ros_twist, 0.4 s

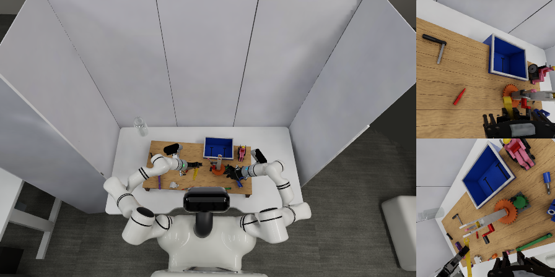R 315 -120 248, 20 59 -78, -52 -62 -59, 22. L 372 50 219, 29 -49 -82, 4 -85 52, 14. Camera -162 13 1510, 48 -2 -87, -1 -100 2

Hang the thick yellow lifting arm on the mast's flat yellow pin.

right_twist: {linear: {x: -0.024, y: -0.001, z: 0.039}, angular: {x: 0.58, y: 0.12, z: -0.11}}
right_gripper: {position: 0.021}
left_twist: {linear: {x: -0.049, y: -0.101, z: 0.065}, angular: {x: -0.32, y: 0.45, z: 0.42}}
left_gripper: {position: 0.000}
